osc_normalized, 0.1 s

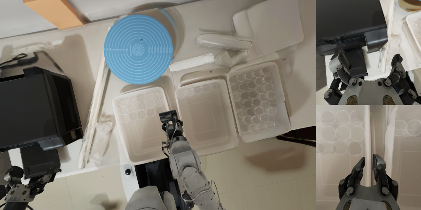R 391 -202 37, 64 0 -77, 0 -100 -1, 22. L 353 342 195, 77 -22 -60, -27 -96 0, 120. Camera 481 -164 710, -4 0 -100, -25 -97 0

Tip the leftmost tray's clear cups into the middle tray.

[0.000, 0.000, 0.000, 0.005, -0.006, 0.002, 1.00, 0.000, 0.000, 0.000, 0.000, 0.000, 0.000, -1.00]
